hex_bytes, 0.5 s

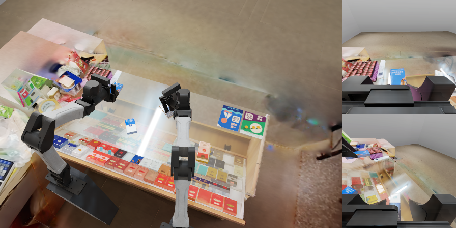R -16 1119 752, -48 42 77, 82 -8 56, 66. L -315 1090 794, 39 40 83, 91 -1 -42, 49. Camera 1223, 0 86 52, 100 0 0

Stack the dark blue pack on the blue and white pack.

6FB7C18C78407B38211B48008008008008008006BB
